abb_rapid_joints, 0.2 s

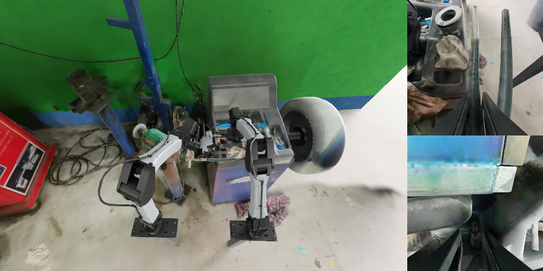R joints 9 128 107 -53 11 2, 497 -187 872, 29 -14 -95, 7 -98 17, 25. L joints -23 97 75 -40 46 53, 314 -34 979, 2 -79 -62, -100 -4 1, 17. Camera -120 -1 1676, 62 1 -79, 3 -100 0
T_ROB_R: MoveAbsJ [8.6,127.8,107.0,-53.3,10.6,1.7], vmax, fine, tool0;
T_ROB_R: g_MoveTo 25.3;
T_ROB_L: MoveAbsJ [-22.9,97.4,75.0,-40.1,46.0,52.7], vmax, fine, tool0;
T_ROB_L: g_MoveTo 16.5;

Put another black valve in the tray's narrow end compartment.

T_ROB_R: MoveAbsJ [8.5,128.8,105.8,-52.6,10.5,1.7], vmax, fine, tool0;
T_ROB_L: g_MoveTo 1.2;
